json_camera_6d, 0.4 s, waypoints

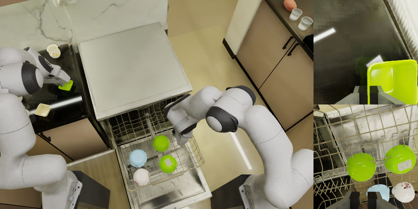R 107 175 1449, -43 51 74, 12 85 -52, 9. L -565 -117 1387, 33 52 79, 92 3 -40, 2. Camera 1207, -1 -45 -89
{"right": {"position": [0.107, 0.175, 1.449], "rotation": [0.893, 0.135, 0.430, 0.121, 0.847, -0.517], "gripper": 0.009}, "left": {"position": [-0.565, -0.117, 1.387], "rotation": [0.231, -0.856, 0.463, 0.916, 0.031, -0.399], "gripper": 0.002}}

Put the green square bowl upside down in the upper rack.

{"right": {"position": [0.107, 0.175, 1.449], "rotation": [0.895, 0.133, 0.427, 0.120, 0.849, -0.515], "gripper": 0.012}, "left": {"position": [-0.565, -0.119, 1.390], "rotation": [0.218, -0.872, 0.438, 0.921, 0.035, -0.389], "gripper": 0.000}}
